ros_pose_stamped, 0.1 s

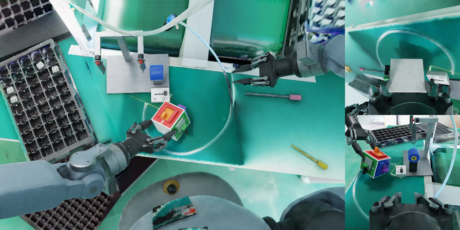R 372 -281 140, 25 73 -64, 94 -34 -2, 27. L 314 -47 98, 28 -75 -60, 71 58 -41, 72. Camera 154 -17 1129, 17 -6 -98, -33 -94 0
right_pose: {position: {x: 0.3721, y: -0.2810, z: 0.1399}, orientation: {x: -0.743, y: -0.515, z: -0.345, w: 0.251}}
right_gripper: {position: 0.0269}
left_pose: {position: {x: 0.3137, y: -0.0473, z: 0.0975}, orientation: {x: 0.301, y: 0.841, z: -0.344, w: 0.289}}
left_gripper: {position: 0.0720}

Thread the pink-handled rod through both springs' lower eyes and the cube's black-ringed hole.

right_pose: {position: {x: 0.3641, y: -0.2980, z: 0.1378}, orientation: {x: -0.751, y: -0.517, z: -0.332, w: 0.242}}
right_gripper: {position: 0.0278}
left_pose: {position: {x: 0.3160, y: -0.0460, z: 0.1004}, orientation: {x: 0.274, y: 0.852, z: -0.348, w: 0.278}}
left_gripper: {position: 0.0598}
